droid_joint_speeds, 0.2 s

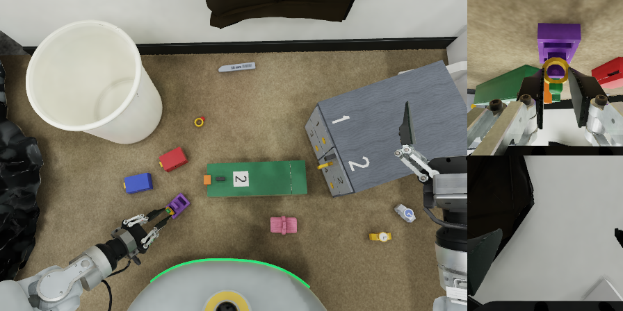R joints -90 82 38 111 -28 22 3, 464 -243 474, 98 13 18, -1 -80 61, 100. L joints 34 -38 77 -71 126 32 5, 301 240 52, 54 -54 -65, 70 71 0, 25. Camera 306 1 860, 19 8 -98, 3 -100 -7

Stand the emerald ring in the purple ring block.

[0.00, 0.00, 0.00, 0.00, 0.00, 0.00, 0.00, 0.00, 0.01, 0.01, -0.02, -0.02, 0.01, -0.02, 0.00, 0.86]
